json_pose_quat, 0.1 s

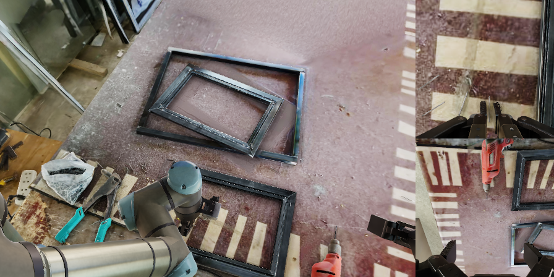R 379 -319 428, 48 1 -88, -2 100 0, 87. L 394 106 18, 1 0 -100, -100 -9 -1, 11. Camera 87 -64 1011, 51 19 -84, 34 -94 0
{"right": {"position": [0.379, -0.319, 0.428], "rotation": [0.250, -0.007, 0.968, 0.004], "gripper": 0.087}, "left": {"position": [0.394, 0.106, 0.018], "rotation": [0.003, -0.737, 0.676, -0.001], "gripper": 0.011}}

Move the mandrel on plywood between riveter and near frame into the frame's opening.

{"left": {"position": [0.391, 0.110, 0.025], "rotation": [0.004, -0.737, 0.676, 0.001], "gripper": 0.016}}
